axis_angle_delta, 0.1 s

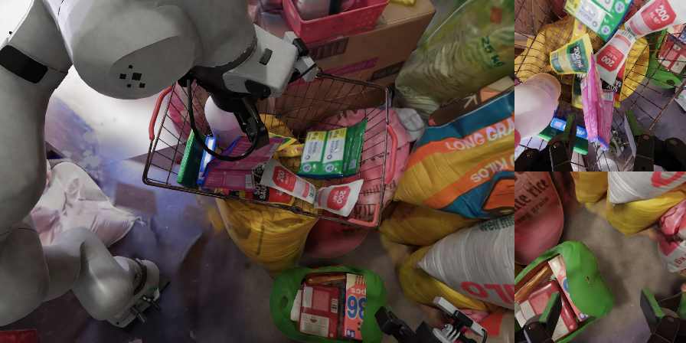R 349 -369 406, 47 -1 -88, -2 -100 0, 90. L 411 100 679, 15 -9 -98, -49 -87 1, 59. Camera 184 -80 1122, 34 25 -91, 59 -81 0

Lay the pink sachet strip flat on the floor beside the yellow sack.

left position: -0.2 0.2 0.1; rotation: 0.49 -0.71 0.51 2.1; gripper: 5.8
